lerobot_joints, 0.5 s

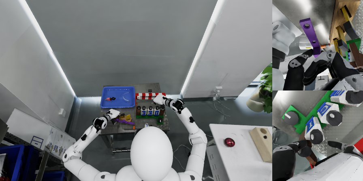R joints -68 -29 33 -90 37 -12 68, 544 -128 158, 9 5 -99, 74 66 10, 40, tips -5 104 214, -5 162 205, -15 117 145, -33 120 143, -51 125 142. L joints -51 51 -33 -117 -26 24 -63, 449 198 104, -20 -51 -84, 91 -42 4, 16, tips 86 106 176, 87 154 180, 74 120 126, 90 121 117, 107 125 111. Camera -59 52 1117, 62 -1 -78, -1 -100 0
{"right_j1.pos": -68.1, "right_j2.pos": -28.6, "right_j3.pos": 33.0, "right_j4.pos": -89.7, "right_j5.pos": 36.9, "right_j6.pos": -11.8, "right_j7.pos": 67.6, "right_grip.pos": 38, "right_thumb_x.pos": -4.9, "right_thumb_y.pos": 103.7, "right_thumb_z.pos": 214.0, "right_index_x.pos": -4.7, "right_index_y.pos": 161.8, "right_index_z.pos": 205.4, "right_middle_x.pos": -15.4, "right_middle_y.pos": 116.6, "right_middle_z.pos": 145.2, "right_ring_x.pos": -33.1, "right_ring_y.pos": 120.2, "right_ring_z.pos": 143.4, "right_little_x.pos": -50.7, "right_little_y.pos": 124.5, "right_little_z.pos": 142.3, "left_j1.pos": -50.6, "left_j2.pos": 50.6, "left_j3.pos": -32.8, "left_j4.pos": -116.8, "left_j5.pos": -25.6, "left_j6.pos": 23.9, "left_j7.pos": -63.0, "left_grip.pos": 16, "left_thumb_x.pos": 85.9, "left_thumb_y.pos": 105.5, "left_thumb_z.pos": 175.6, "left_index_x.pos": 86.6, "left_index_y.pos": 153.7, "left_index_z.pos": 179.9, "left_middle_x.pos": 74.3, "left_middle_y.pos": 120.1, "left_middle_z.pos": 126.2, "left_ring_x.pos": 89.8, "left_ring_y.pos": 120.7, "left_ring_z.pos": 117.3, "left_little_x.pos": 107.3, "left_little_y.pos": 124.7, "left_little_z.pos": 110.8}

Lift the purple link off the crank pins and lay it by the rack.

{"right_j1.pos": -68.1, "right_j2.pos": -28.6, "right_j3.pos": 33.0, "right_j4.pos": -89.6, "right_j5.pos": 36.9, "right_j6.pos": -11.9, "right_j7.pos": 67.7, "right_grip.pos": 44, "right_thumb_x.pos": -4.9, "right_thumb_y.pos": 104.3, "right_thumb_z.pos": 213.9, "right_index_x.pos": -4.7, "right_index_y.pos": 161.4, "right_index_z.pos": 205.3, "right_middle_x.pos": -15.4, "right_middle_y.pos": 116.6, "right_middle_z.pos": 145.2, "right_ring_x.pos": -33.1, "right_ring_y.pos": 120.2, "right_ring_z.pos": 143.3, "right_little_x.pos": -50.7, "right_little_y.pos": 124.5, "right_little_z.pos": 142.3, "left_j1.pos": -39.7, "left_j2.pos": 53.6, "left_j3.pos": -31.9, "left_j4.pos": -104.9, "left_j5.pos": -24.3, "left_j6.pos": 5.6, "left_j7.pos": -48.5, "left_grip.pos": 0, "left_thumb_x.pos": 85.9, "left_thumb_y.pos": 105.4, "left_thumb_z.pos": 175.6, "left_index_x.pos": 86.6, "left_index_y.pos": 153.8, "left_index_z.pos": 180.0, "left_middle_x.pos": 74.3, "left_middle_y.pos": 120.1, "left_middle_z.pos": 126.2, "left_ring_x.pos": 89.8, "left_ring_y.pos": 120.7, "left_ring_z.pos": 117.3, "left_little_x.pos": 107.3, "left_little_y.pos": 124.7, "left_little_z.pos": 110.8}
